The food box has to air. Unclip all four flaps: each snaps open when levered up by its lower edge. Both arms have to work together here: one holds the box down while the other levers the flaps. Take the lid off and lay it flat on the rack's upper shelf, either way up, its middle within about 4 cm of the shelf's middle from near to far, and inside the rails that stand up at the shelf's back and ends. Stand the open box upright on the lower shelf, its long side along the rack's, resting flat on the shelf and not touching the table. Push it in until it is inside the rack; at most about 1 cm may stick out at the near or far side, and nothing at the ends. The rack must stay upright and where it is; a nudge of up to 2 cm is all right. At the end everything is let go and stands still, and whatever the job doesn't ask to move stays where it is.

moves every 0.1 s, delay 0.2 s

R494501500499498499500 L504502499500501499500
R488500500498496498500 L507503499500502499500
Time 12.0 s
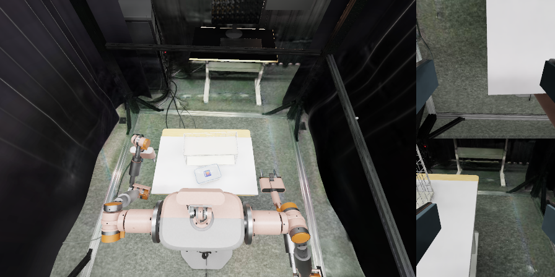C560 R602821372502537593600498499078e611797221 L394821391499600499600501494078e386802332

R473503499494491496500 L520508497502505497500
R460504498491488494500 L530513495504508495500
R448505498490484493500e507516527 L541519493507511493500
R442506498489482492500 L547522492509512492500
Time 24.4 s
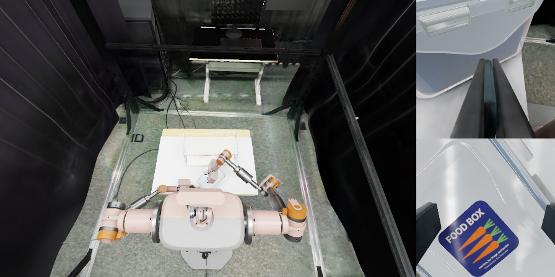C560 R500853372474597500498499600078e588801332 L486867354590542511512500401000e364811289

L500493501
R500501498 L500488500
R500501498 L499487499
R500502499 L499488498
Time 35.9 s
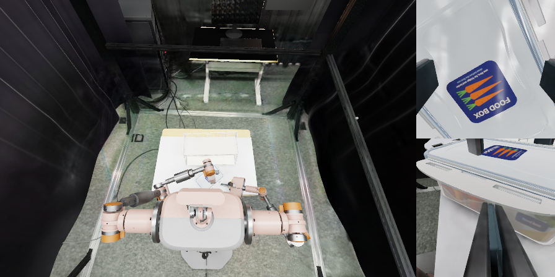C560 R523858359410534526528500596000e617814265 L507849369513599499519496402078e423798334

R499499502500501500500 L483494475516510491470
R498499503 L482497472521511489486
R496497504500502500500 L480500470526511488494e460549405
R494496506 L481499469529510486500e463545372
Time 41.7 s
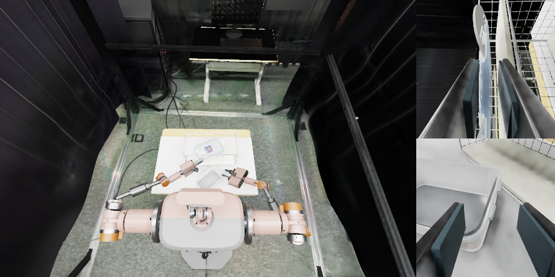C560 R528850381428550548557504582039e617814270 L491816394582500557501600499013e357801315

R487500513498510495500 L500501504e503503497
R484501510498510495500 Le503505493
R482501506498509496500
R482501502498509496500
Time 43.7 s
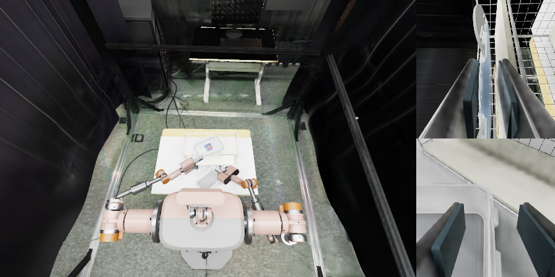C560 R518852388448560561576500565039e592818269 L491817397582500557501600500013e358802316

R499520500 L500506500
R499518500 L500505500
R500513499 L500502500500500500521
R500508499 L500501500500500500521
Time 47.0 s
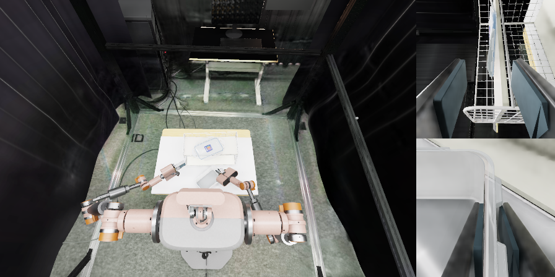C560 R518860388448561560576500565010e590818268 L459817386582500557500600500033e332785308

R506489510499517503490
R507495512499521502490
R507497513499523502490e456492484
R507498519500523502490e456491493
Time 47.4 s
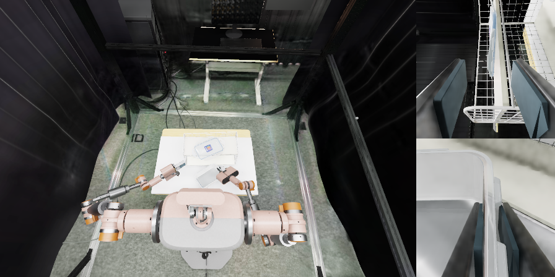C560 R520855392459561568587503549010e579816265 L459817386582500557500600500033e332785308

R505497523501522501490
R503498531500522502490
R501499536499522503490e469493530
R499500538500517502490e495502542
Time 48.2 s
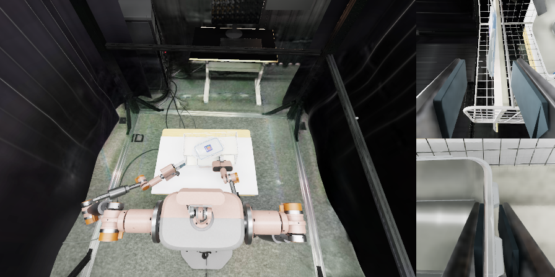C560 R524855416496560580600504502010e557811278 L459817386582500557500600500033e332785308

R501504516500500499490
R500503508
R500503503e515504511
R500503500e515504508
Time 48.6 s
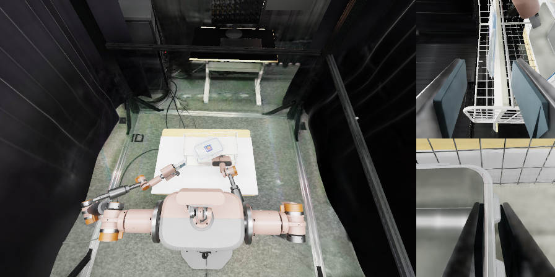C560 R524856424497560580600504501010e561812288 L459817386582500557500600500033e332785308

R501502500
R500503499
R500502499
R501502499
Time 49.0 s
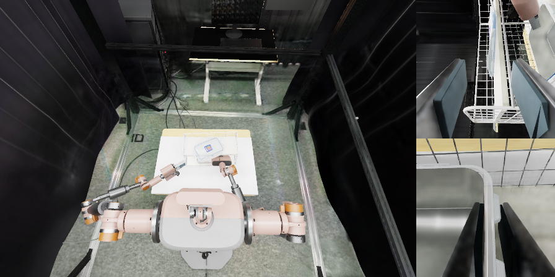C560 R524856424497559580600504501010e564813290 L459817386582500557500600500033e332785308

R501503499
R500502499
R500502499
R500502499
R501502499
R500502499
R500502499
R501502499
R501502499500501500523
R500502499500501500523
R499501499499501501512
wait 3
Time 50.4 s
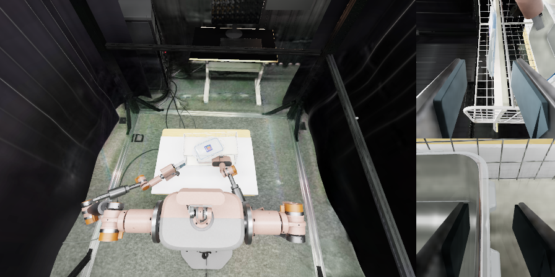C560 R524858423498561579600502501032e564813290 L459817386582500557500600500033e332785308

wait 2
R500497497503500499500
R500493494506500499500
R500488488511500499500e518507484
R501483485514500499500e523508480
R501484481514497497500
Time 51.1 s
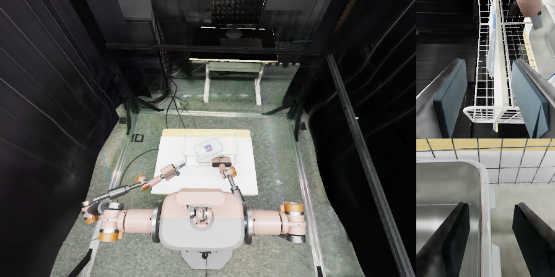C560 R524854421499553585600504499032e565814285 L459817386582500557500600500033e332785308

R501486479512497498500
R505491472507495498500
R508494466503493499500e541506476
R513497463500491500500e556506481
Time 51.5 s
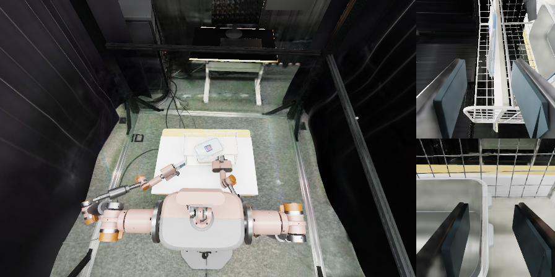C560 R525848413496539592600500504032e575817275 L459817386582500557500600500033e332785308

R515498463499488499500
R516499468498489499500
R516499472498490499500
R510499483498493500500
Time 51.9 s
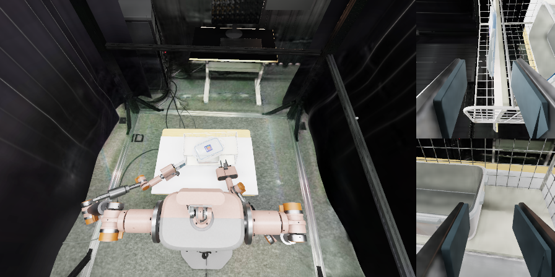C560 R530847399483539590598500518032e594818268 L459817386582500557500600500033e332785308

R506500491499497500500
R502500497e504499497
hold
hold
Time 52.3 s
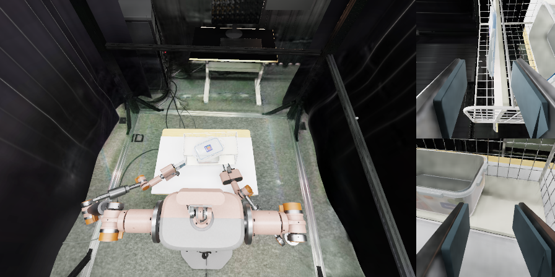C560 R533847394478541589597500524032e605817266 L459817386582500557500600500033e332785308

hold
hold
hold
hold
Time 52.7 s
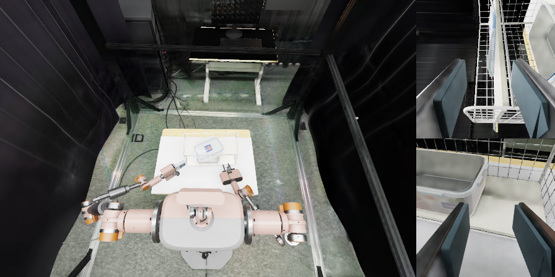C560 R533847394478541589597500524032e605817266 L459817386582500557500600500033e332785308

hold
hold
hold
hold
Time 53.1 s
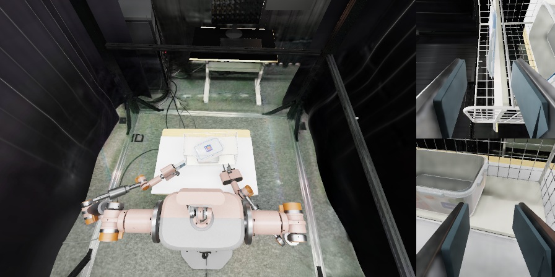C560 R533847394478541589597500524032e605817266 L459817386582500557500600500033e332785308

hold
hold
hold
hold
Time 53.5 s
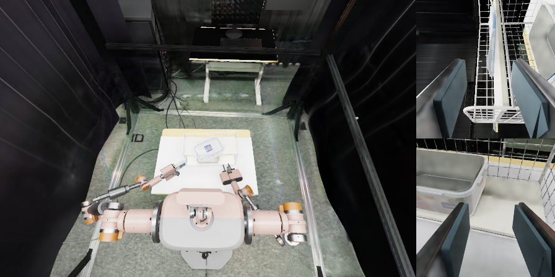C560 R533847394478541589597500524032e605817266 L459817386582500557500600500033e332785308

done
